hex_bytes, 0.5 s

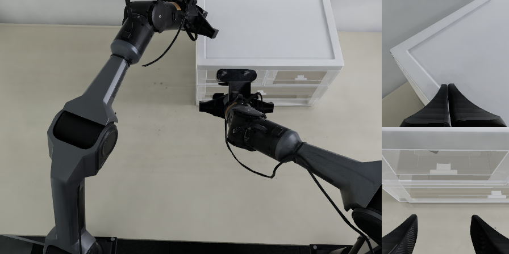R 98 718 407, 1 73 68, 100 1 -2, 52. L 24 629 593, 50 62 61, 77 1 -64, 0. Camera 897, 0 91 42, 100 1 0

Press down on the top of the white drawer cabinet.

80080080080080080078F82481B8BA7987FE84CFFF
